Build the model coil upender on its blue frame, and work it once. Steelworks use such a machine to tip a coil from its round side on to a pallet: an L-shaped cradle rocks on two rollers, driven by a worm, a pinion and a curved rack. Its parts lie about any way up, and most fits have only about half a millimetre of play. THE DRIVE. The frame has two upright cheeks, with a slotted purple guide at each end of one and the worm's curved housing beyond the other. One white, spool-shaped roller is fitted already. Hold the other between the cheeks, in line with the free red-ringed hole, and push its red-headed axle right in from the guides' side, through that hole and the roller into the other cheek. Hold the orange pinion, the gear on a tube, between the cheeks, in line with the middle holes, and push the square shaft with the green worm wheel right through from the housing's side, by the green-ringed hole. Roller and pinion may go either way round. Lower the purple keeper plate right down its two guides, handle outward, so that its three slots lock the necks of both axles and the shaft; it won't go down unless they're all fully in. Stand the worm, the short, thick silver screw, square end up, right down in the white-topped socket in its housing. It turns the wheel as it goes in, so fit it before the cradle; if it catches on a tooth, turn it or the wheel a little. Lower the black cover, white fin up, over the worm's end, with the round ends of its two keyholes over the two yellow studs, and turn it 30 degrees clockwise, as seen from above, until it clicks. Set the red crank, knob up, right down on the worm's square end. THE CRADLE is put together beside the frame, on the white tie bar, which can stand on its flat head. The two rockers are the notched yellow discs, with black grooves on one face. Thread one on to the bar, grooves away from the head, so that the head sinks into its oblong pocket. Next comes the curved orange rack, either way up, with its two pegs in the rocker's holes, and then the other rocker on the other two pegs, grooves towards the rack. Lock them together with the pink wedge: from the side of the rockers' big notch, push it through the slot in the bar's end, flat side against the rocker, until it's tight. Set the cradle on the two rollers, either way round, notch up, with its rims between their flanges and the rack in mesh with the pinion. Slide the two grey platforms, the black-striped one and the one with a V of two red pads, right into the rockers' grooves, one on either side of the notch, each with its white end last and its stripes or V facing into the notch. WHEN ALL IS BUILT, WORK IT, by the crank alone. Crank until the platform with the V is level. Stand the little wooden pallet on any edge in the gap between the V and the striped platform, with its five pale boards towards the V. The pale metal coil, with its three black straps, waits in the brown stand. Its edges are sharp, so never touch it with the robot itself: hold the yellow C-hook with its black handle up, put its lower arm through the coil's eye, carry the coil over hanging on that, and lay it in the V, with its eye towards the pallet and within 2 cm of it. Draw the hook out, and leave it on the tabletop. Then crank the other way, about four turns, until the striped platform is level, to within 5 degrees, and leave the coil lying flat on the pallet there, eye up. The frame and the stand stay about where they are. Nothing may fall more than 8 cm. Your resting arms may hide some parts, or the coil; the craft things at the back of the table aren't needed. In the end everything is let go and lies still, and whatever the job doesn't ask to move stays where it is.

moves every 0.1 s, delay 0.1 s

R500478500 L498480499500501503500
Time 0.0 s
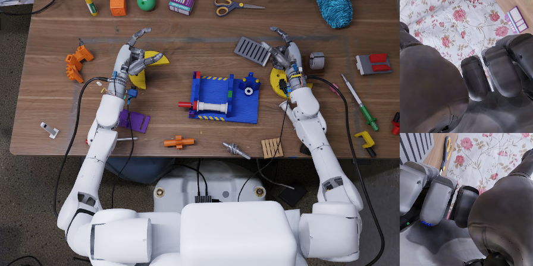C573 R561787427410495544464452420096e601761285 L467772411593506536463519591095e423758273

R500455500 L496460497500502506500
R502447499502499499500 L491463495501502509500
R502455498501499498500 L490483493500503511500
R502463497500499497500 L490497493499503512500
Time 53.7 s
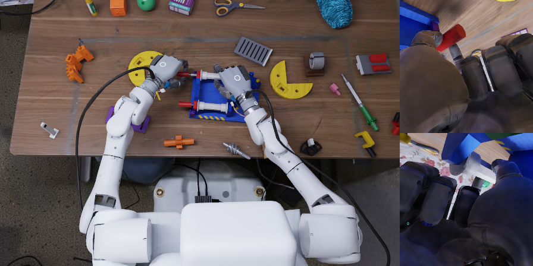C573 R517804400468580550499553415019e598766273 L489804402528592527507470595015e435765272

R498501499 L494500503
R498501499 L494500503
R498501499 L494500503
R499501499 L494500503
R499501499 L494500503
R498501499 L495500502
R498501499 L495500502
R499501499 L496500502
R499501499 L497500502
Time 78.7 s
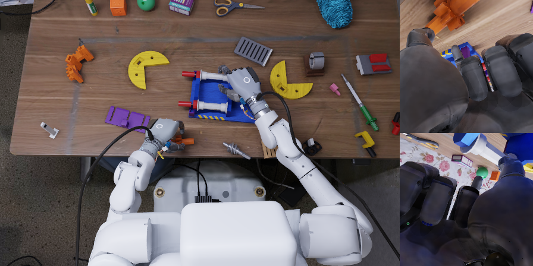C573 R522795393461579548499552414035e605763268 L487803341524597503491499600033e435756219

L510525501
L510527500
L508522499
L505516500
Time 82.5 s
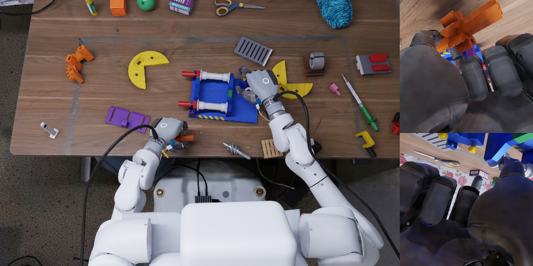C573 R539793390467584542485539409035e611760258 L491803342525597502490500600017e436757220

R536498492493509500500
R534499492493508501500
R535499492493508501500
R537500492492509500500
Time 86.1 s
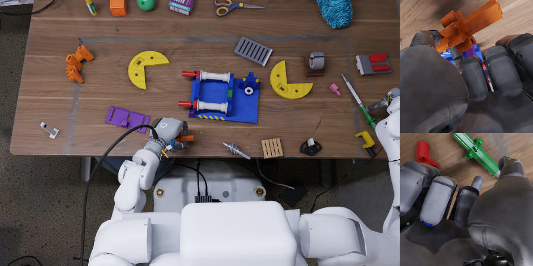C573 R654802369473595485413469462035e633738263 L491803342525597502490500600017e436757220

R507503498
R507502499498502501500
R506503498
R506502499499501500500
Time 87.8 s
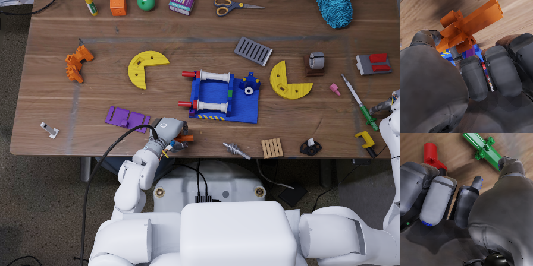C573 R657806368472594482412467466035e633738266 L491803342525597502490500600017e436757220

R494522498
R496515499
R497512499
R498508500500500500488
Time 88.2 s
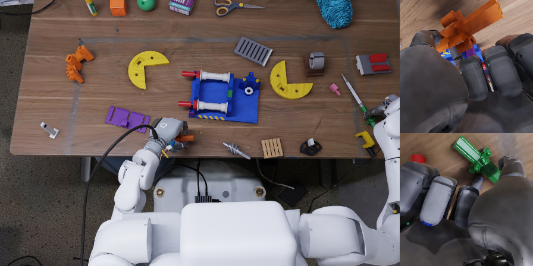C573 R656814368470594482412465467035e631741266 L491803342525597502490500600017e436757220

R498505500500500500488
R499503500500500500471
R499502500500500500476
R500501500500500500485
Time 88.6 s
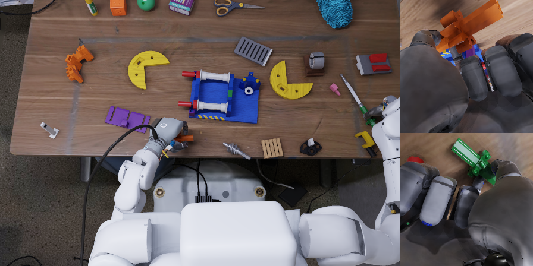C573 R655816367470594482412465467017e630742266 L491803342525597502490500600017e436757220

R499501500500500500485
R499501500500500500485
R499495500
R499489500
R501481501
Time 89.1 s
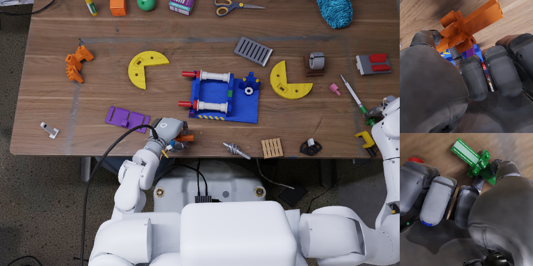C573 R655815367470593481412465467017e631741266 L491803342525597502490500600017e436757220

R502475502
R502474502
R501474502
R501484501
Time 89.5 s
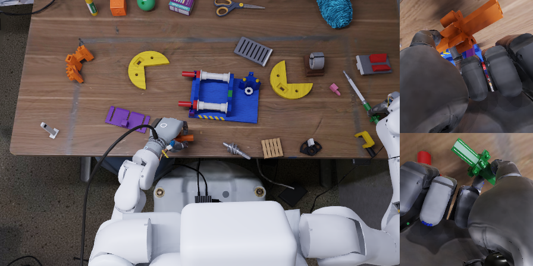C573 R655807367470593481412465467017e633738266 L491803342525597502490500600017e436757220

R501493502
hold
hold
R491493502504496498490 L507490509500502501490
R482488504508493496490 L514480519500504501490
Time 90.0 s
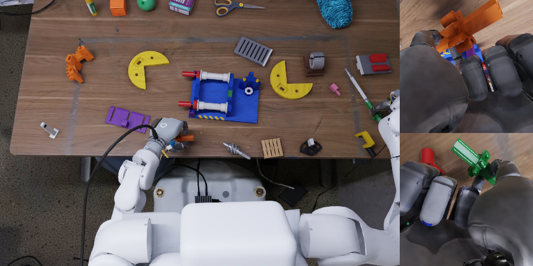C573 R655804368470594481412465466017e634737266 L491803342525597502490500600017e436757220

R478487503509492495490 L519472526501505501490
R477490502508492494490 L520475528501505502490
R477491503508491494490 L522477530502506502490
R476493503508491495490 L523480529502506501490
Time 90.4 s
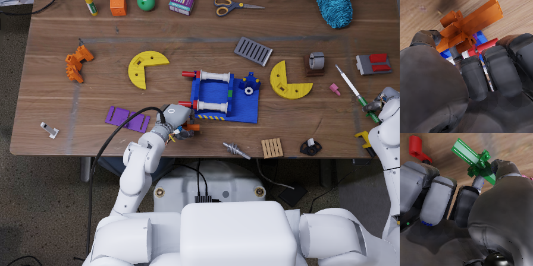C573 R646799369480597491415478452017e632739257 L497795351521598499497502600017e437764236

R478494502508492495490 L523483530501506501490
R477495502509492494490 L524486530501506502490
R477497502508492494490 L523486531501506502490
R476499502508492495490 L524488531501507502490
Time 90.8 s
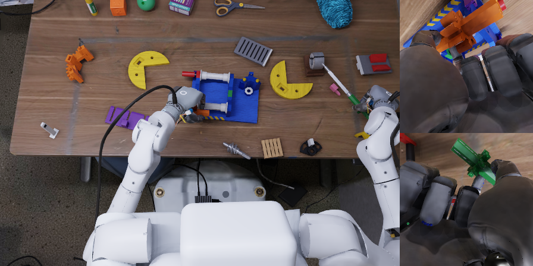C573 R638796371487599500419490442017e630742250 L504790360519598497504502600017e439767252

R476500503508491495490 L524490532501507503490
R476502501507492495490 L524491530501507503490
R476503501507492495490 L524491530501507502490
R474503502508491495490 L524493531500507502490
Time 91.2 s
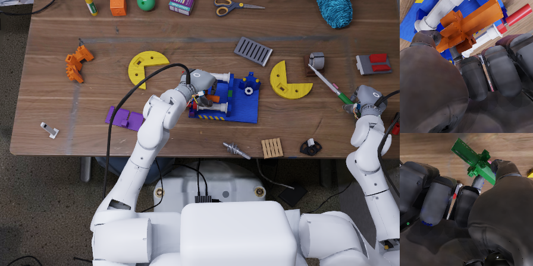C573 R629795372496599512427505432017e627744243 L514786374515599496514502599017e443767273

R476504501508492495490 L523494531500506503490
R476504501507492495490 L524496531501506503490
R475505501507491495490 L525499530501507503490
R476504502508492495490 L524501529500507503490e509482539
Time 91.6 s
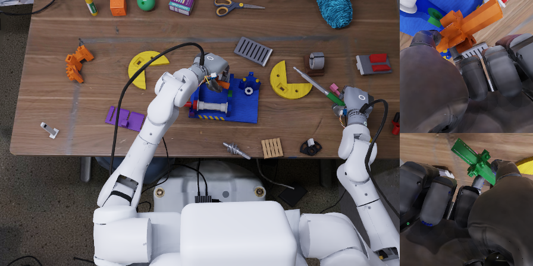C573 R619795374501597524437519425017e624745237 L522785386511599494523503597017e448763289

R477505501508492495490 L523506529500506502490e509481536
R476506502507492495490 L522510529501506503490
R476506501507492495490 L521513526500506503490
R472507503509490494490 L513507516500504502490
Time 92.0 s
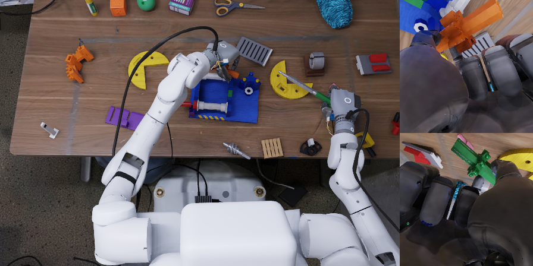C573 R611796375505594535447532422017e623745235 L529788396507600493530504595017e451757301

R468509503511488492490 L504501506
R465513503511488492490 L502499501
R465515504511488493490 L502499500
R467516505510489493490 L502499500
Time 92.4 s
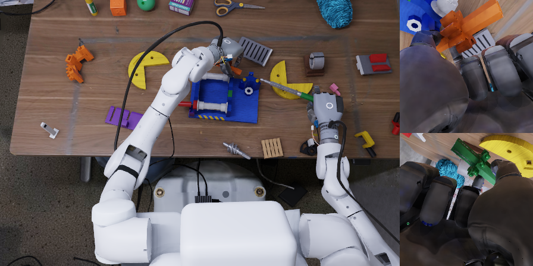C573 R598798377508585553466552422017e621747234 L532790400506600493533505594017e453754305

R473516504508491494490
R478513503507492496490
R483511503506494496490
R486510503504496497490
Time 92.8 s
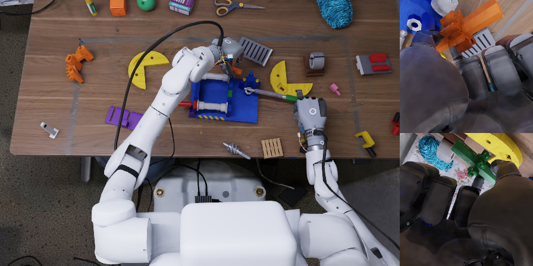C573 R588804378508577564481564425017e619750237 L532790400505600493533505594017e453754306

R488508503503496498490
R490505502503497498490
R492504502503497499490
R492504502503498499490
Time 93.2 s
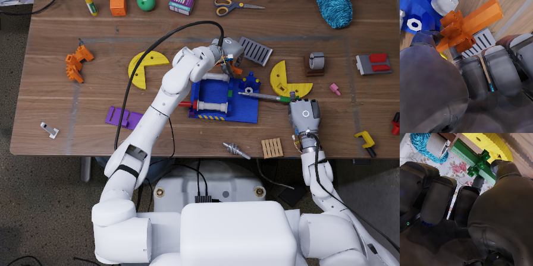C573 R584807378507574567487568427017e617753240 L532790400505600493533505594017e453754306

R494504502503498499490
R493504501503498499490
R494503501
R496501501
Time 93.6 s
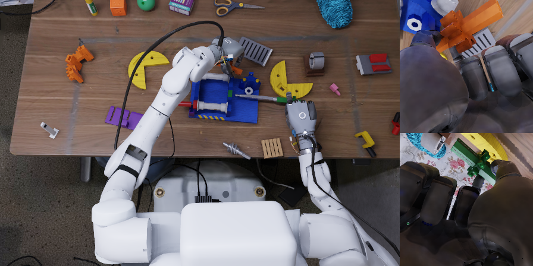C573 R581809378506571570490570430017e616754241 L532790400505600493533505594017e453754306

R498499501
R499498501
R499498501
R499498501
R499498500
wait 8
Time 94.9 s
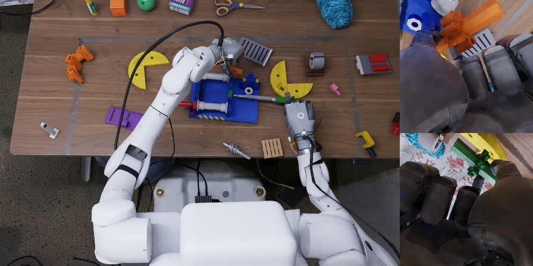C573 R581809379506571570490571430017e615755242 L532790400505600493533505594017e453754306

R500500501494499501490 L492508490501495497490
R500500501487499501490 L483517481502490495490
R501496502490499501490 L483520480500491496490
R500494501492499501490 L485518481500492496490
R501499500490500501490 L486513484501491496490
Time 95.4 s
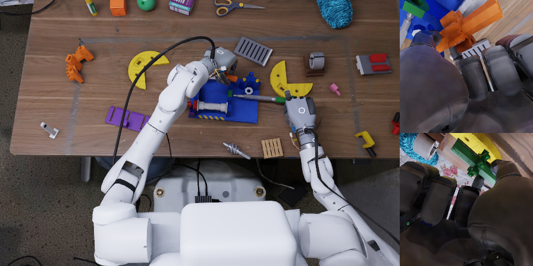C573 R581809379505580560490560421017e620751242 L528794394511599497523501597017e450761294

R501497501491500501490 L485515483500492497490
R500497501493499501490 L489512486500494497490
R500498501493499500490 L490510489500494498490
R501498501493499500490 L491508491500495498490
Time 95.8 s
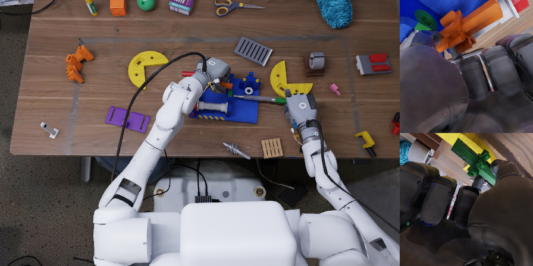C573 R581810379504587549489549413017e623748243 L524799389516599500513498599017e448765283

R500496502494499501490 L493506492500497498490
R501497503495500501490 L492506495500497499490
R500497503495500500490 L493505495500496499490
R500498502496500500490 L494504496500497499490
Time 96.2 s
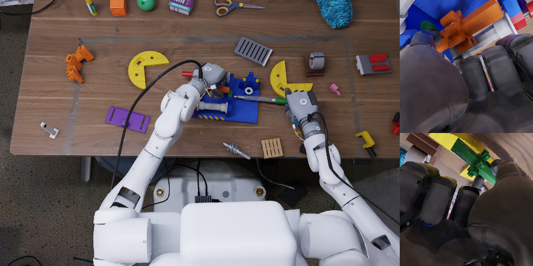C573 R581810379503591540489540409017e625747245 L522801386518598501509498600017e447767278

R500497502491499501490 L496503497
R501498501484499502490 L497501499
R502493506484499501490 L498500500
R502491507485500501490 L498500500
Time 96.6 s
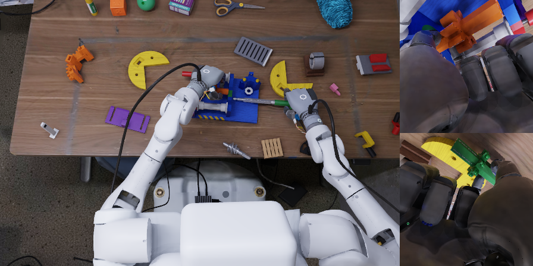C573 R581811378501597523488523403017e627745250 L521802385519598501507497600017e447767276

R501493506484500502490 L498500500
R501493507484499502490 L498500500
R500493507492499500490 L498500500
R498495506 L498501500
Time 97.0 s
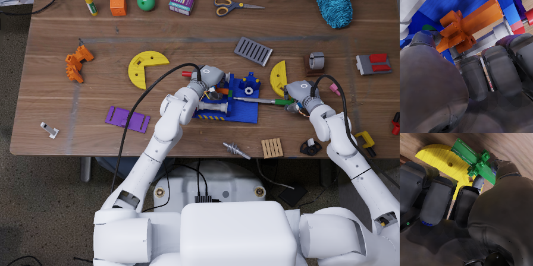C573 R581810378498600501488500401017e629744260 L521802385519598501507497600017e447767276

R497500501
R498501500
hold
hold
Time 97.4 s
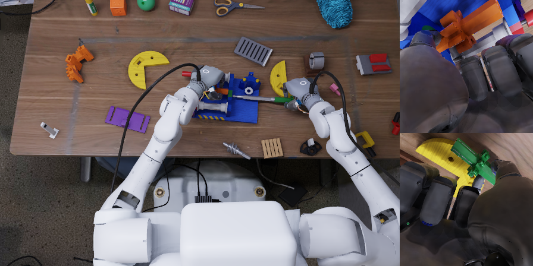C573 R580809380499600500489500401017e629744262 L521802385519598501507497600017e447767275

hold
L499501501
L499503501
L500504500
L500504499500500501490
L502503499
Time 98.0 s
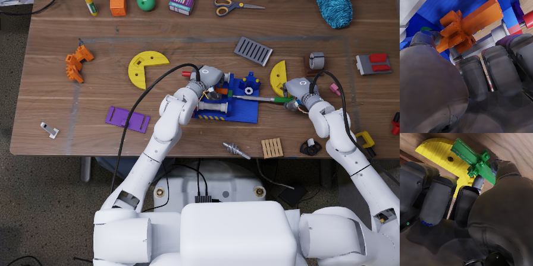C573 R580809380499600500489500401017e629744262 L520803386519598501506497600017e447767275

L504502499
L505502498
L505501499
L504502499
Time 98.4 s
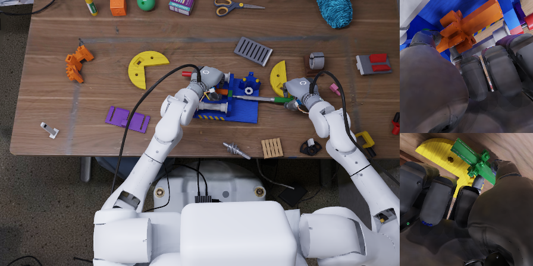C573 R580809380499600500489500401017e629744262 L521804385518598501506498600017e447768275

L503503500
L502504500500500499490
L502504499
L501507498499501496490
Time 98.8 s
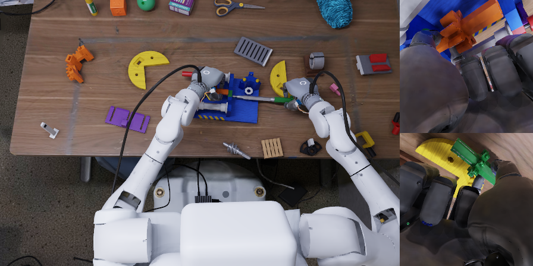C573 R580809380499600500489500401017e629744262 L521804386518598502506497600017e448768275

L499508499499501494490
L498507499499500496490
L499507499
L500507500
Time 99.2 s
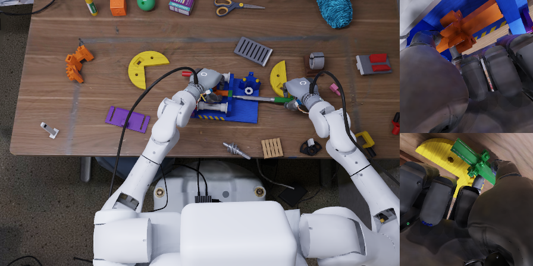C573 R580809380499600500489500401017e629744262 L521807385524597501506498600017e447768274

L500509500
L500507499
L500504499
L500503499
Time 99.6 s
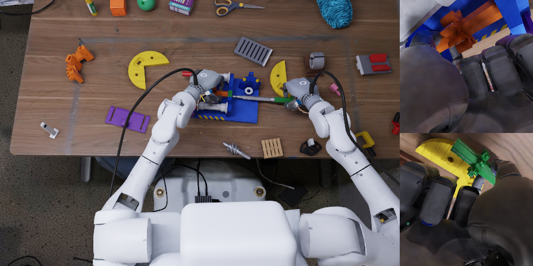C573 R580809380499600500489500401017e629744262 L521809385525597501506497600017e447768273

L500502499
L500502499
L500502499
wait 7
R500500500500501501490
hold
hold
hold
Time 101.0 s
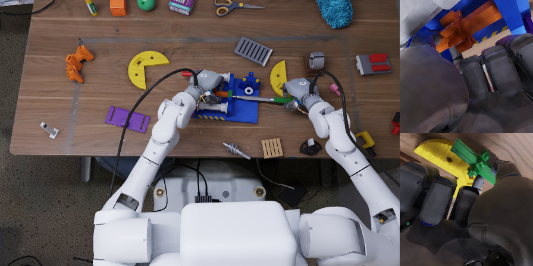C573 R580809380499600500488499401017e629744262 L521809385524597501506498600017e447768273

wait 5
R500500501500501500490
hold
hold
hold
hold
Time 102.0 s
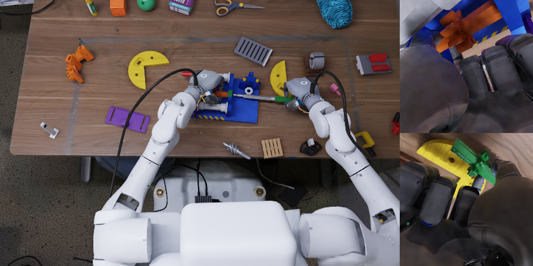C573 R580809380498600500487500401017e629744262 L521809385524597501506498600017e447768273

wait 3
R496500501 L501500500
R493500501
R490500501
R490500501
R491500501
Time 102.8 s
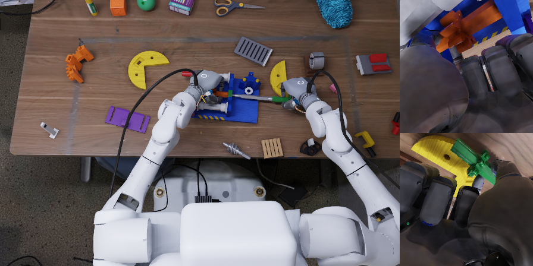C573 R577809380499600500487499401017e628745263 L521809385524597501506498600017e447768273

R493500501
R494500501
R493500501
R493500501
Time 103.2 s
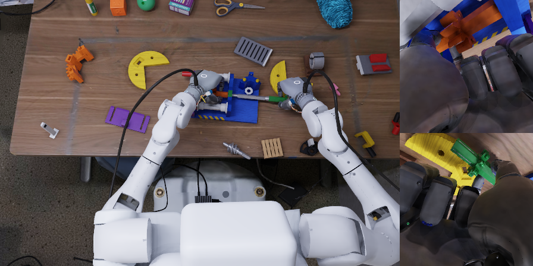C573 R575809380499600500487499401017e627747264 L521809385524597501506498600017e447768273

R493500501
R496500500
hold
hold
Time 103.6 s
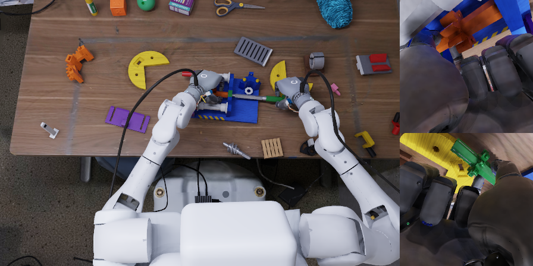C573 R572809381498600500487499401017e626748265 L521809385524597501506498600017e447768273

hold
R496500501500501499490 L501499501500501499490
R491500501 L501498501
R487500502
R487500502
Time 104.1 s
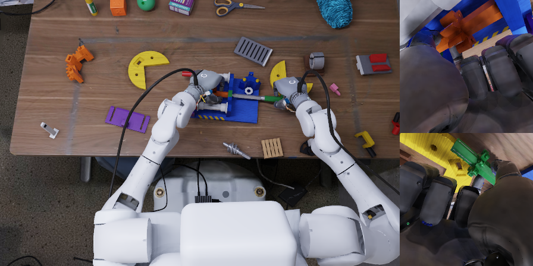C573 R571809381500600500486500401017e625749265 L521809385525597500507498600017e447768274

R490499502
R492499501
R494499501
R494500501
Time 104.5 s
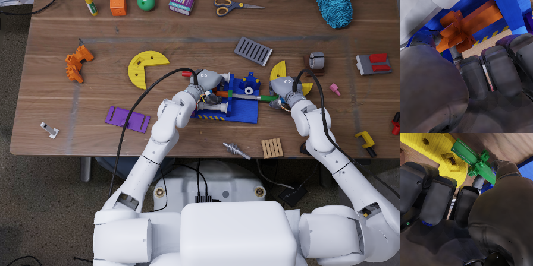C573 R567809381499600500486500401017e623750267 L521809385525597500507498600017e447768274

R493500501
R493500501
R494499501
R494499501
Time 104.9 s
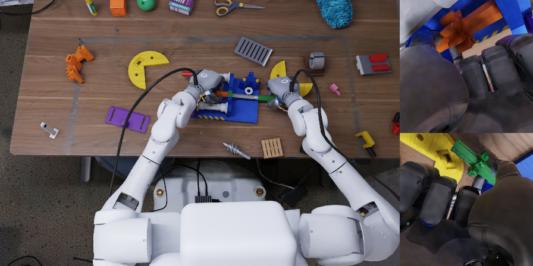C573 R565809381499600500486500401017e622751268 L521809385525597500507498600017e447768274

R493500501
R494500501
R496500501
hold
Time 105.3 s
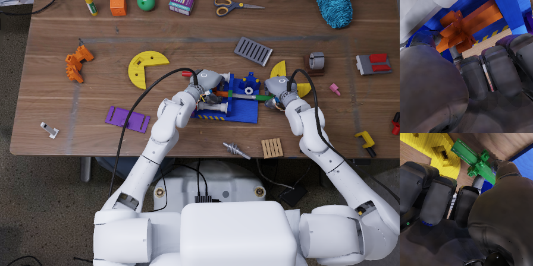C573 R563809382499600500486500401017e621752268 L521809385525597500507498600017e447768274

hold
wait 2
L500500500500500500514
L500500500500500500511
L500500500500500500508
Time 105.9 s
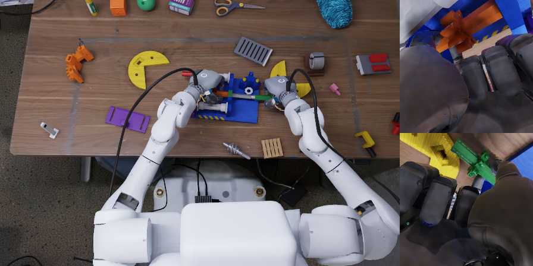C573 R563809382499600500486500401017e621752269 L522809385525597500507498600020e447768274

L499502500
L499503500
L499503500
L499503499
L499502499
R500499499507501499490 L499502500
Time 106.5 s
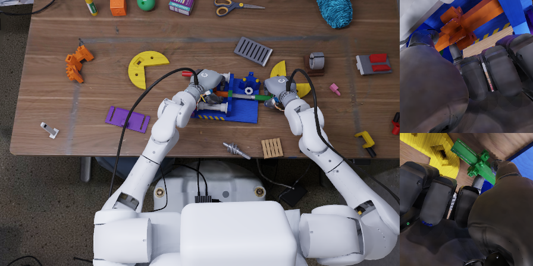C573 R563809382499600500486500401017e621752268 L522808385525597501507497600022e447768274

R501499499514502497490 L499502499
R500501496515501497490 L499502499
R500502496514501498490 L499502499
R501503496514501498490 L498503499
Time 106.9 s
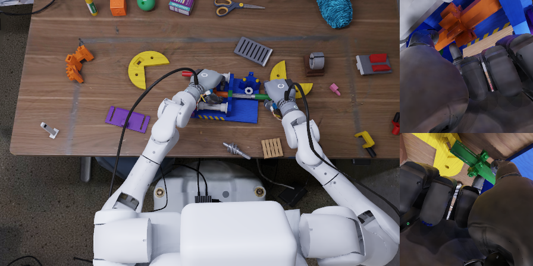C573 R562808382502598519486519403017e620753261 L522808386525597501507497600023e447768274

R500504496514500498490 L498503499
R501504496514500498490 L499503499
R501504496514500499490 L499503499
R501505496514501499490 L499503499
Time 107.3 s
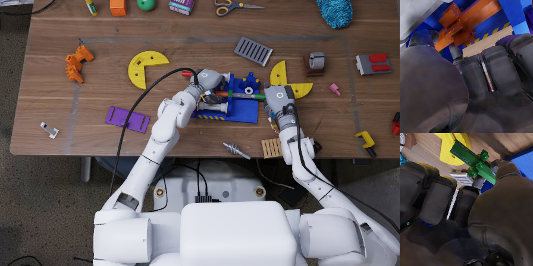C573 R562808382504591540486540410017e618755253 L522808386525597501507497600023e447768274

R501504496514501498490 L499503499
R501504496514501498490 L499503499
R501504497514500498490 L499502499
R501505498514500498490
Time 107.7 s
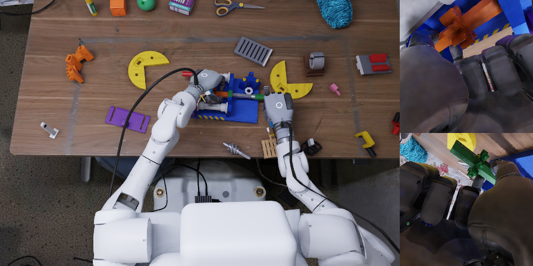C573 R562808381506580559487560421017e614757248 L522809385525597501507497600023e447768274

R501505498514501498490
R501504498508501498490
R501504499
R501502500 L499500500500500500476
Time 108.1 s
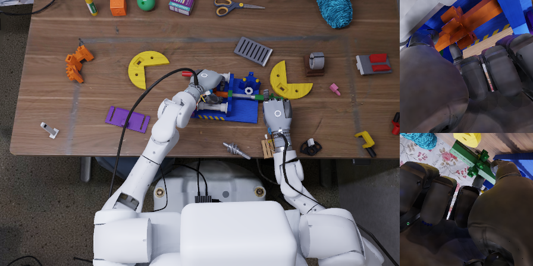C573 R562808381507570571488572431017e609760247 L522809385525597501507498600023e447768274

R501502499 L500500500500500500476
R501502499 L499500500500500500486
R501502499 L499500500500500500486
R501502499 L499500500500500500486
R501502499
R501502499
R501502499
R501502499
R501502500
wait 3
R492502501499500501490 L500500501500498503490
R485502502 L501500501501497505490
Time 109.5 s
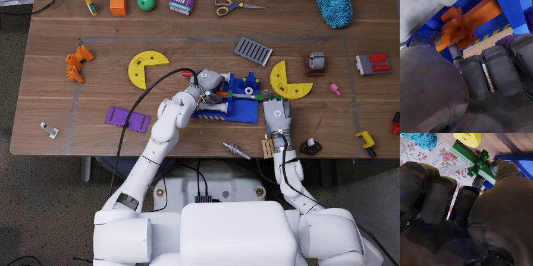C573 R562809381508570571488571431017e608761247 L522809385525597501507498600017e447768274

R484500501 L501500501500498504490
R479500501500498503490
R476499500500497503490
R473499500500497503490
